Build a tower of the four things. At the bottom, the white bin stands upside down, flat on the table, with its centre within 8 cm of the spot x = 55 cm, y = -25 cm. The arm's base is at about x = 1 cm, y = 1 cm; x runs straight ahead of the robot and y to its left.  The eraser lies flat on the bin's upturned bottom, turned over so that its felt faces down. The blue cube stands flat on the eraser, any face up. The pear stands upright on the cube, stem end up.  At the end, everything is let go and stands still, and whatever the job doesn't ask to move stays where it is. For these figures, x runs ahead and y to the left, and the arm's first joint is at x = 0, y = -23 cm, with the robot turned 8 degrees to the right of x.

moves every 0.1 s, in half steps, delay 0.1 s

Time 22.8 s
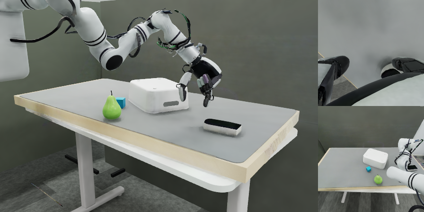C516 R536566496476595482595527517069e462526480

R514506480487470479500
R512506481487470479500
R511508479487470479500
R513508478487470479500
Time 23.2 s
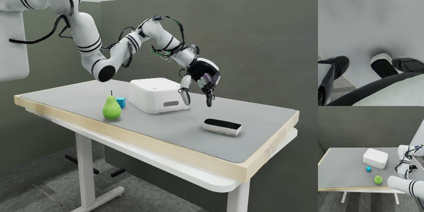C516 R539567491498595468591514538069e457535470

R513508478486470481500
R513506478486470478500
R514506477486470478500
R514508477486470478500
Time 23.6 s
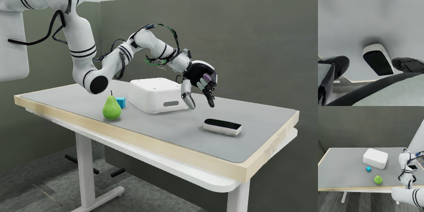C516 R542568487520590461582506556069e453542456

R513508478487470479500
R511508479487472482500
R508506485491482487500
R506504489491484487500
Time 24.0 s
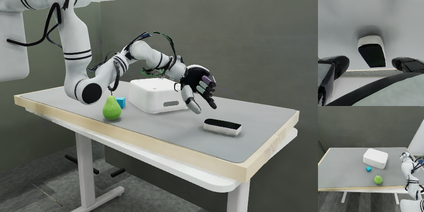C516 R544569483538583459572502570069e452545441

R506506492490478485500
R506508489491480487500e508496431
R506510489490478485500
R506510492486472481500
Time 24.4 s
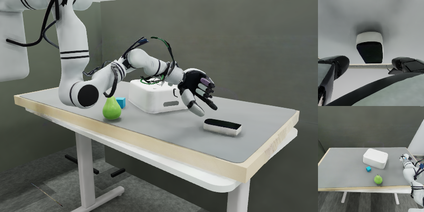C516 R545570482550577460563500578069e452545431

R502512493489482488500
R500508494496494496500
R500500500
hold
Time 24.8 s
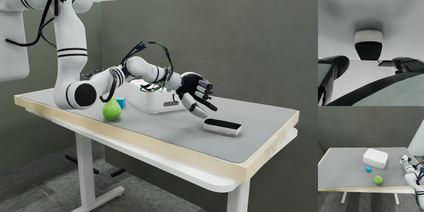C516 R546571482559571462555500584069e452543422

R499502499
R500502497
hold
hold
hold
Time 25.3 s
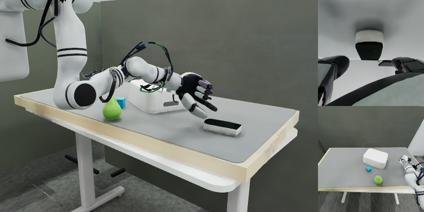C516 R546571481559571461555500584069e452543422

hold
R503518497
R504530496
R506534492
R506526495
R504520496
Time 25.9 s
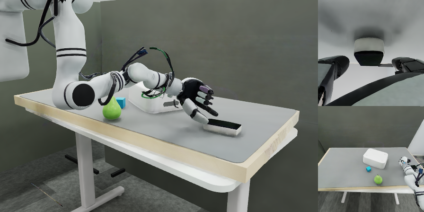C516 R547576481559571462554500584069e451543422

R502518496
R502516496
R503516497
R503514497
